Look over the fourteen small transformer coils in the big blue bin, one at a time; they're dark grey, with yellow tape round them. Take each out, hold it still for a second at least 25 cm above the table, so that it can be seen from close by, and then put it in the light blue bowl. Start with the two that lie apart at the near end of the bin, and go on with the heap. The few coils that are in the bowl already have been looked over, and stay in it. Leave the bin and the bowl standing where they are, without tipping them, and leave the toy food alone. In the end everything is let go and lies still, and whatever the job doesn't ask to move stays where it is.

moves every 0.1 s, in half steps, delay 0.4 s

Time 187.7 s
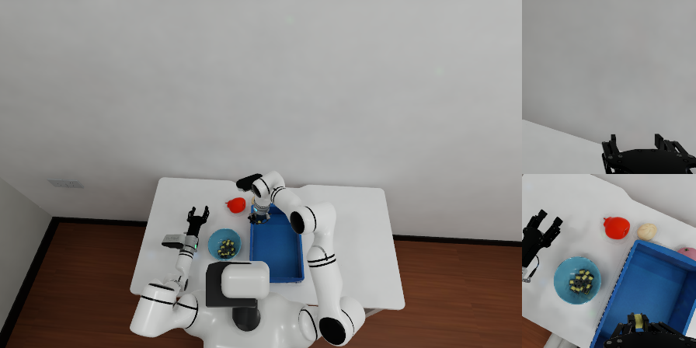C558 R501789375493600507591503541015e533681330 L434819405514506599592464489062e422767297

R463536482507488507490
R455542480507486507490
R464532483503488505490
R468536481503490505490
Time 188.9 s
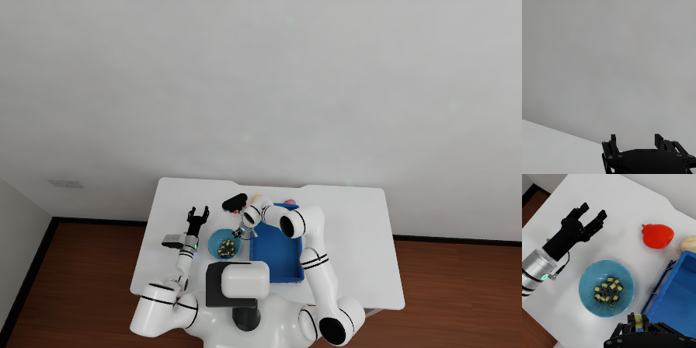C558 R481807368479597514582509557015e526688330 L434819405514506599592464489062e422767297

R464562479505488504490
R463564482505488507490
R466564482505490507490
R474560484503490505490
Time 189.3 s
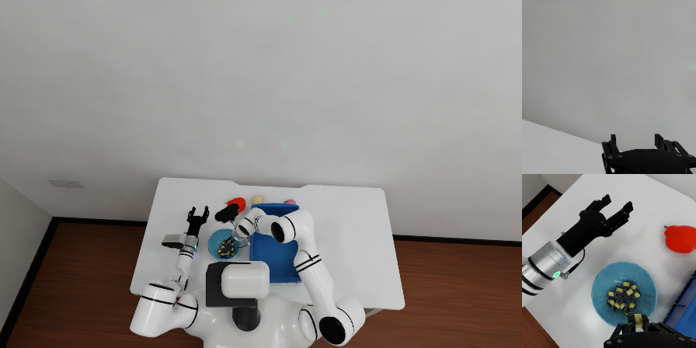C558 R472818364474595516577511563015e521697330 L434819405514506599592464489062e422767297

R478550486505488504490
R482542488503492505490
R492526491501494502490
R495522493
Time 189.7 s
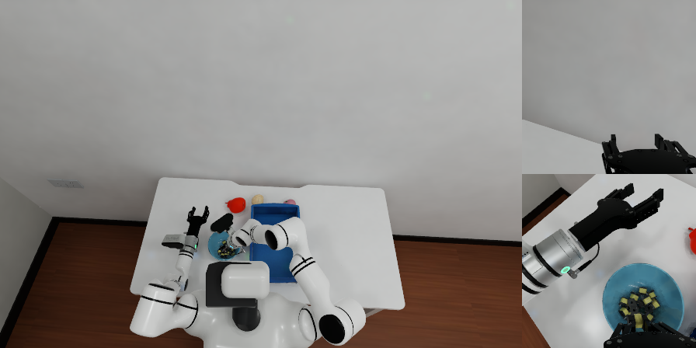C558 R463830362467593518571512570015e517709329 L434819405514506599592464489062e422767297

R495522496
R494524492
R494522492
R498514494
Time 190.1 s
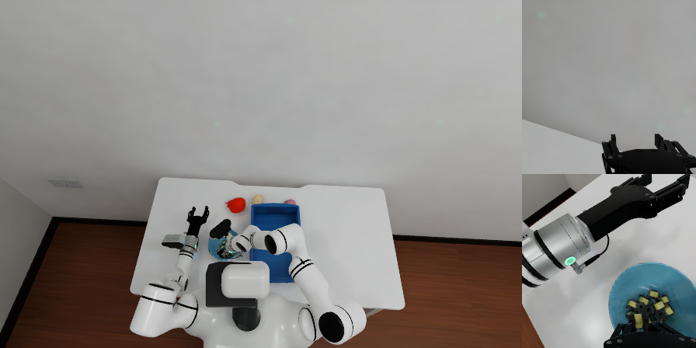C558 R461836361464592519568512572015e517717328 L434819405514506599592464489062e422767297

R500514493
R498514497
R498518494
R498516494
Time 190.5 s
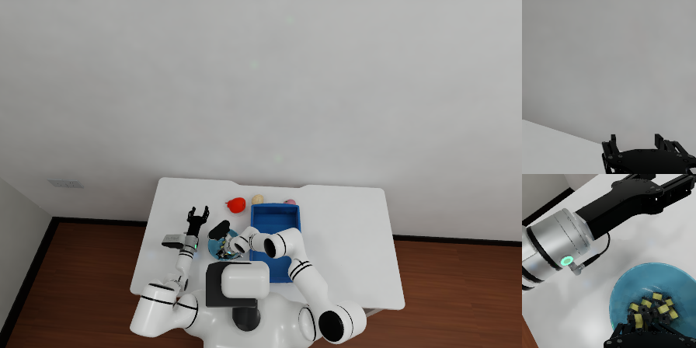C558 R459839361464592518568512572015e517721327 L434819405514506599592464489062e422767297

R500510493500500500514
R501504494500500500507
R502502496
hold
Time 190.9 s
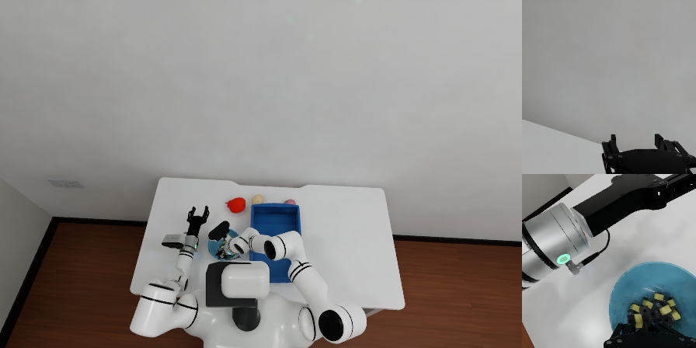C558 R459842361464592518568512572015e517724326 L434819405514506599592464489062e422767297

hold
hold
hold
hold
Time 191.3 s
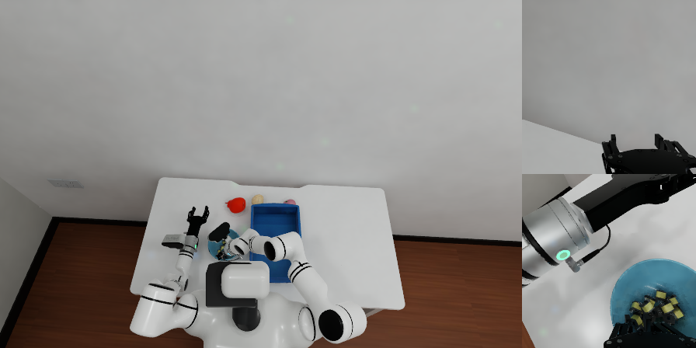C558 R459842361464592518568512572022e517724326 L434819405514506599592464489062e422767297

R506482498
R511462498
R523436513501500502540
R535422520501500502540
R556412532499514496527
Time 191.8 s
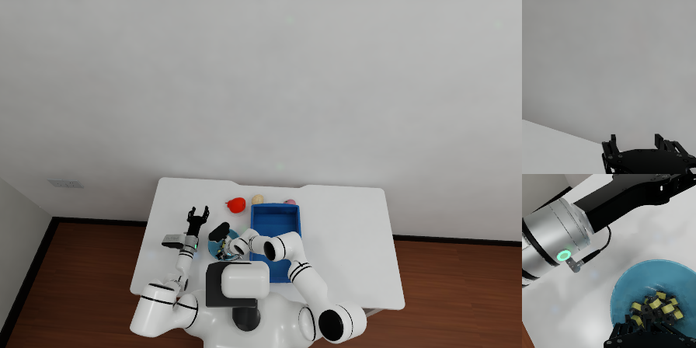C558 R459842360464592518568512572022e517722327 L434819405514506599592464489062e422767297

R570410539498524489508
R574422544495526486500
R570436542494528487500
R553458532495524489500
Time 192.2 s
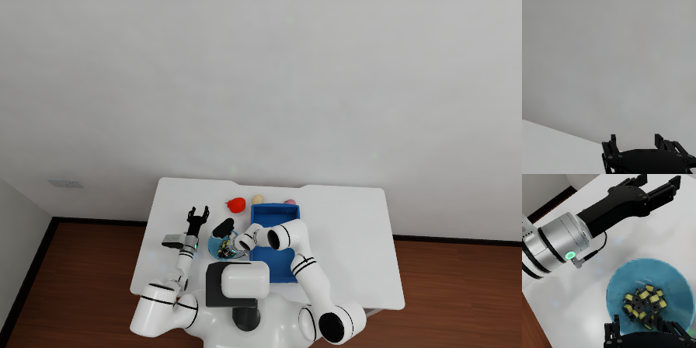C558 R468828361467593517570512570060e520707330 L434819405514506599592464489062e422767297

R534474521496518491500
R521484513495514493500
R517488510498510497500
R510492508499506498500
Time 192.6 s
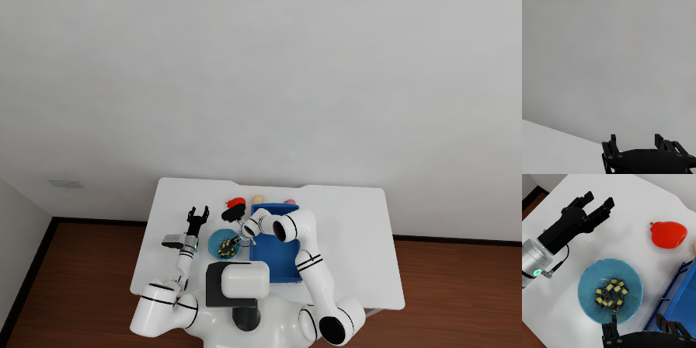C558 R481817368478596518582508557061e522694330 L434819405514506599592464489062e422767297

R509494506498508497500
R510492508498510497500
R510494508498508497500
R511494505498508497500
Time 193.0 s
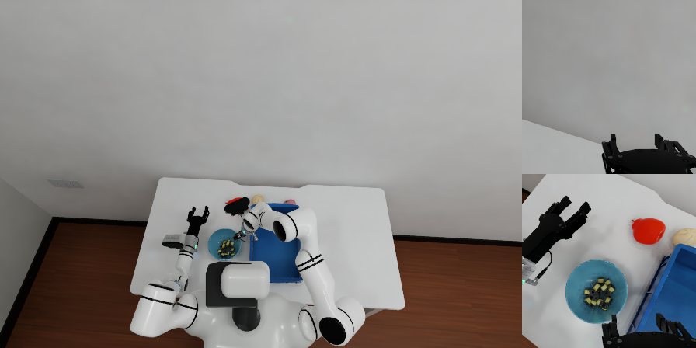C558 R486814370484597518587505549061e522692330 L434819405514506599592464489062e422767297

R511494505498508497500
R507498503498504497500
hold
hold
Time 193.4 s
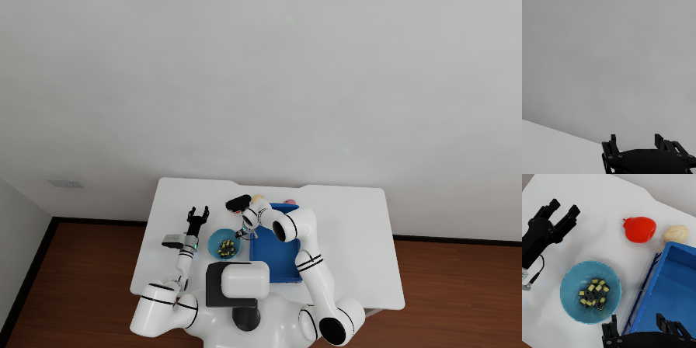C558 R488812372488598517590504543061e522691329 L434819405514506599592464489062e422767297

hold
hold
hold
hold
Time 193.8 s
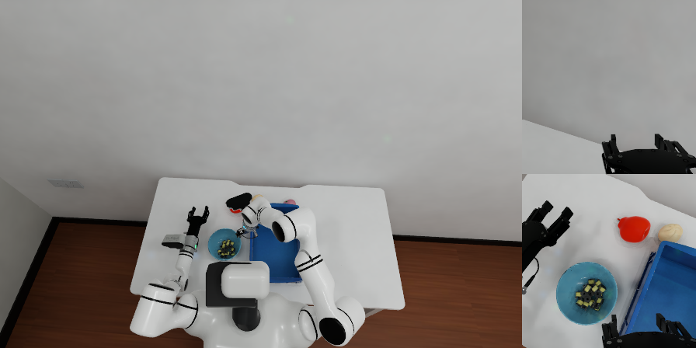C558 R489811372490598517591503542061e522692329 L434819405514506599592464489062e422767297

hold
hold
hold
hold
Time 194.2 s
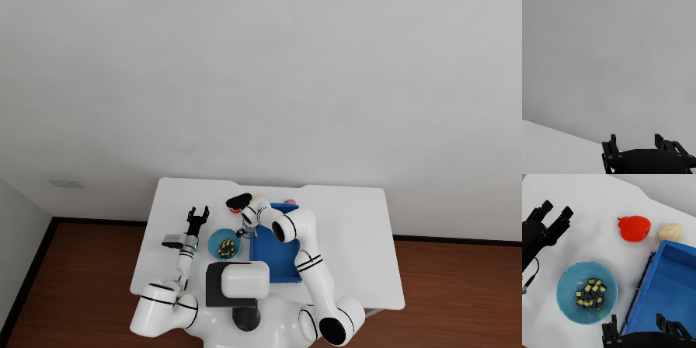C558 R489812372490598516591503542061e522692329 L434819405514506599592464489062e422767297

hold
hold
hold
hold
